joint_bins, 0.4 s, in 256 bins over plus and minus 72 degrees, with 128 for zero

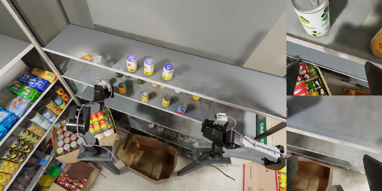R joints 71 28 33 -69 61 60, 156 -357 149, 90 -8 -43, -9 -100 0, 87. L joints -4 95 42 30 -1 -2, 447 369 89, 92 -4 -39, -4 -100 1, 87. Camera -242 69 1100, 54 1 -84, 2 -100 0

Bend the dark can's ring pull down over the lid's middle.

128 128 128 128 128 128 255 140 137 151 108 132 94 255
